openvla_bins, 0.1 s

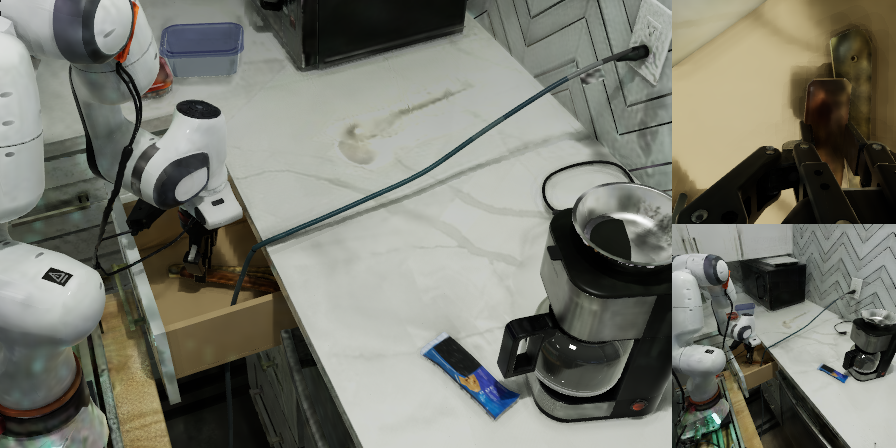R -239 84 1500, -9 76 64, 17 -62 76, 26. Camera 940, 0 -71 -70

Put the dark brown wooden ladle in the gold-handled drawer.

129 129 128 127 128 127 1
